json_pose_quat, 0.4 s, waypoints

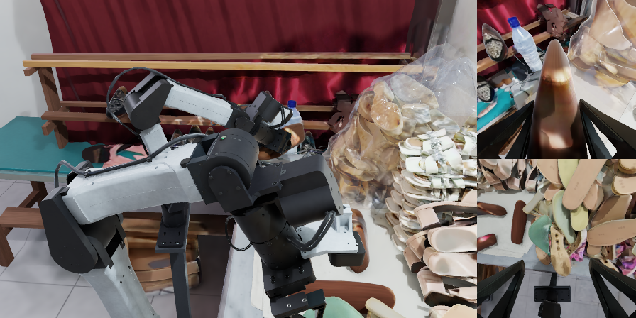R 269 -268 305, 45 2 -89, 0 -100 -3, 98. L 319 428 164, 52 62 -59, 74 -67 -5, 65. Camera 159 -651 763, 2 85 -52, 100 -3 0
{"right": {"position": [0.269, -0.268, 0.305], "rotation": [0.013, -0.973, 0.002, -0.232], "gripper": 0.098}, "left": {"position": [0.319, 0.428, 0.164], "rotation": [0.205, -0.819, -0.350, -0.405], "gripper": 0.065}}

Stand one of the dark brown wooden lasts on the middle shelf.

{"left": {"position": [0.326, 0.431, 0.184], "rotation": [0.208, -0.800, -0.352, -0.438], "gripper": 0.024}}
